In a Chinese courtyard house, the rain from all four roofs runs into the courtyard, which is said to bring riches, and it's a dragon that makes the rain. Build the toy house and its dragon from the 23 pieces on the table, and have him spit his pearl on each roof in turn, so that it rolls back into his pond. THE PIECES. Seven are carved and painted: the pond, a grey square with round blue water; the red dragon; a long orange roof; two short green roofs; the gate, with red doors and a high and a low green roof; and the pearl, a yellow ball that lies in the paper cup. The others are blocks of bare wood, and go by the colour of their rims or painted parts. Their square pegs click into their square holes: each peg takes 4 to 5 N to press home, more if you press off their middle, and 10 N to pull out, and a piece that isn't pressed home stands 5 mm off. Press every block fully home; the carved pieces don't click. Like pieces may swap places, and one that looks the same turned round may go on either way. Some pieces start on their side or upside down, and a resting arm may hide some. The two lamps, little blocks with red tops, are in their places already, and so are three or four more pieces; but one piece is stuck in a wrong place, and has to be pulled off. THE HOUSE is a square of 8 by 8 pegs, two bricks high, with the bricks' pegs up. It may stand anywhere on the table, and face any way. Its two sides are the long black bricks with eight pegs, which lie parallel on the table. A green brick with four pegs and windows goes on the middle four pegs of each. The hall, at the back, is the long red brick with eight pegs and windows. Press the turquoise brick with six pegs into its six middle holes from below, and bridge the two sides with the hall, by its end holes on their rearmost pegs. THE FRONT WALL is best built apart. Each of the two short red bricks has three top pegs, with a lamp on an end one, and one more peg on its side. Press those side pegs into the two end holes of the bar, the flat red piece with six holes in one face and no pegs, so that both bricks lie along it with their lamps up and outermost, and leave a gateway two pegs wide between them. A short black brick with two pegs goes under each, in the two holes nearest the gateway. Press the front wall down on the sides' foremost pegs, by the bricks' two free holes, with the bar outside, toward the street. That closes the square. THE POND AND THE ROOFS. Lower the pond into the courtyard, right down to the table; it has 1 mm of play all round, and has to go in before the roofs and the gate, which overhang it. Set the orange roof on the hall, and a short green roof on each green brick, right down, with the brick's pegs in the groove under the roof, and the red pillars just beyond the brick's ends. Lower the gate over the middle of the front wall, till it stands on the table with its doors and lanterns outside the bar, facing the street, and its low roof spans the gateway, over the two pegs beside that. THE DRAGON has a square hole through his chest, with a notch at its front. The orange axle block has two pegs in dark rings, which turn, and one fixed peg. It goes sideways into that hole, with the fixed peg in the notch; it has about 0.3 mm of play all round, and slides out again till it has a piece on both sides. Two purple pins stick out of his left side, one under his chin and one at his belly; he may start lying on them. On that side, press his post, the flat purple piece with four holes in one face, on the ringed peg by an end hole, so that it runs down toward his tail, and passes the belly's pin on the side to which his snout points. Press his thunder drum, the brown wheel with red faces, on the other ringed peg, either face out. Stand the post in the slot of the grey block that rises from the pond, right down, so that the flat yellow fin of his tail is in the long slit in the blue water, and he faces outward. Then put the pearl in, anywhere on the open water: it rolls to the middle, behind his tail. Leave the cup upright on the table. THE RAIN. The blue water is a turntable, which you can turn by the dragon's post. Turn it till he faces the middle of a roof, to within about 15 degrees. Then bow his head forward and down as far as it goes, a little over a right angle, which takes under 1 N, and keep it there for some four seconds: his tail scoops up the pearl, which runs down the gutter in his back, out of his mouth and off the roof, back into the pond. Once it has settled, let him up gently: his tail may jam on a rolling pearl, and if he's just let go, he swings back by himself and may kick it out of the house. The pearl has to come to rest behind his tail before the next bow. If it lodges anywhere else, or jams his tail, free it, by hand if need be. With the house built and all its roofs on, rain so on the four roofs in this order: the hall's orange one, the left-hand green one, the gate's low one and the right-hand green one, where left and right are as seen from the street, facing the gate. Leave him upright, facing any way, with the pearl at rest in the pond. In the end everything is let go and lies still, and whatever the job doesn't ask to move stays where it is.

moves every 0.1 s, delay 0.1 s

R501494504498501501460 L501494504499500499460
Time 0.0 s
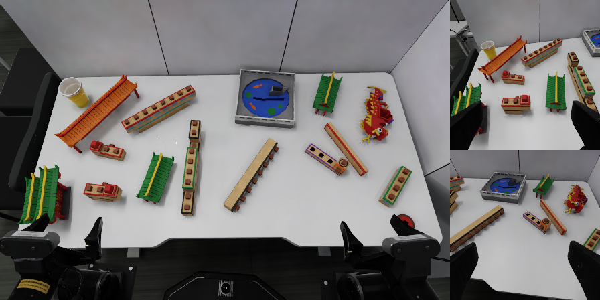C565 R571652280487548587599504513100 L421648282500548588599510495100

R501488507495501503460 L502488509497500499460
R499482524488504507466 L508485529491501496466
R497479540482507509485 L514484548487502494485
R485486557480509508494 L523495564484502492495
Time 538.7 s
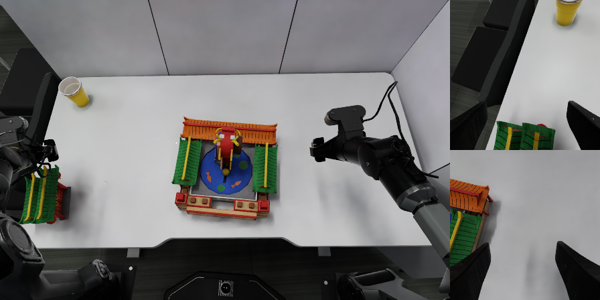C565 R562664331491585552599500516071 L370675323472586542594516528090

L523505433480512481500
L525515451486512482500
L519521473493508487500
L515523486496504491500
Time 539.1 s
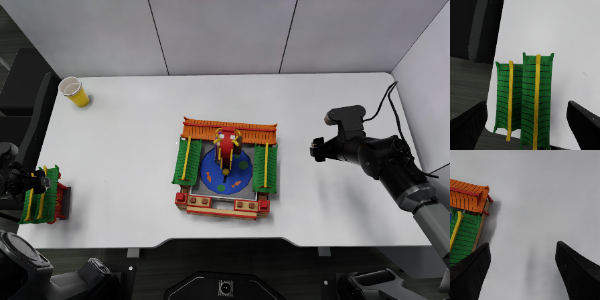C565 R562664331491585552599500516071 L374676305491595529599504515090

L510518493497502494500
L507512495498501496500
L505507496
L504506496
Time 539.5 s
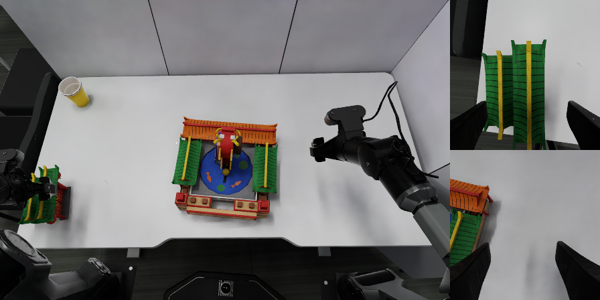C565 R562664331491585552599500516071 L376680305495596527599501514090

L504506496
L504506496
L504506496
L504506496498499498500
L504506496498499498500
L503505497
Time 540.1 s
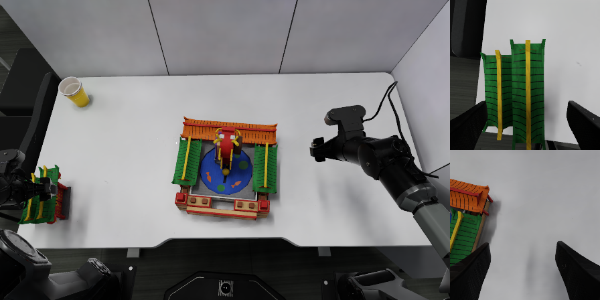C565 R562664331491585552599500516071 L376680304495596527599501514090

L503504497
L503504497
L503504497
L502504497
L502504496
L502504497
L502503497
L502503498
L502503498
L502503497
L502503497
L502503498
L501502498
L501502498
L501502498
L501508500499500499495
L500513501499500499495
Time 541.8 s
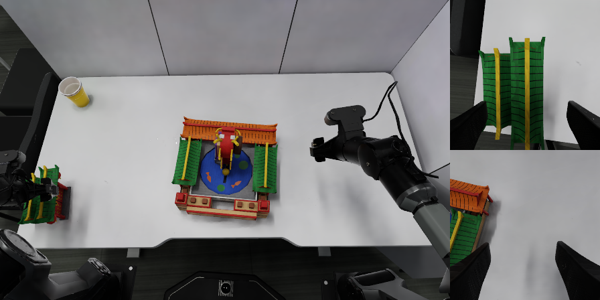C565 R562663331491585552599500516071 L377681304496596527599501514088

L500518503499500499495
L501519504500500499495
L501519505500500499495
L501519505500500500495
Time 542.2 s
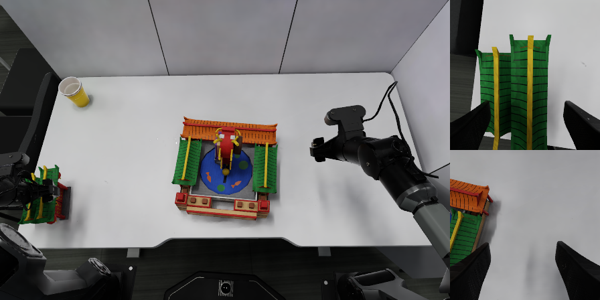C565 R562663331491585552599500516071 L376687305495596526599500516080

L501518505500501500495
L502517505500501500495
L502511503500501499495
L504509501499501498495
